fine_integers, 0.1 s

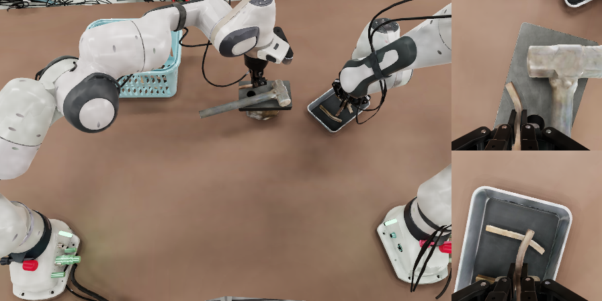R 425 -416 49, -1 0 -100, -64 -77 1, 9. L 473 -109 120, 3 -4 -100, -97 -24 -1, 9. Camera -245 9 1071, 45 -1 -89, -4 -100 -1
42496,-41552,4897,29535,-10592,-169,917,47326,-10883,11957,24619,-19203,743,935

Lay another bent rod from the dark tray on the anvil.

42364,-41735,8361,29568,-10631,7,0,47292,-10999,16452,24631,-19158,684,3
